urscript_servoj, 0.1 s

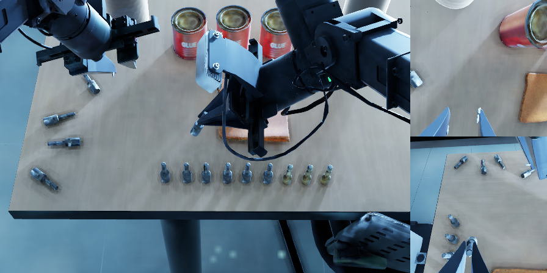R joints 23 119 91 -36 -47 -52, 387 1 100, -4 78 -62, 100 -1 -8, 5. L joints -17 127 112 -53 9 -25, 482 128 83, 27 -27 -92, 9 -95 30, 28. Camera -6 -11 698, 52 2 -86, 3 -100 0
servoj([0.3968, 2.0810, 1.5947, -0.6199, -0.8218, -0.9125]) # right
rq_move(240) # right
servoj([-0.3049, 2.2210, 1.9522, -0.9322, 0.1611, -0.4333]) # left
rq_move(171) # left

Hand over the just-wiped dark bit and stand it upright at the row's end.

servoj([0.6152, 2.0898, 1.7158, -0.7202, -0.4981, -0.7672]) # right
rq_move(255) # right
servoj([-0.2553, 2.3337, 2.1099, -1.0909, 0.0247, -0.7705]) # left
rq_move(172) # left
